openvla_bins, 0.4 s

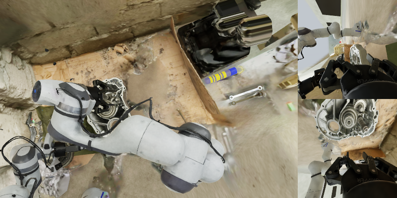R -166 -4 955, 53 7 85, -9 -99 14, 57. L -285 232 1060, 98 -6 18, -17 16 97, 88. Camera 1318, 0 -13 -99

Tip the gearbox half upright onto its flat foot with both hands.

129 128 127 129 126 128 166 128 128 128 128 128 128 255
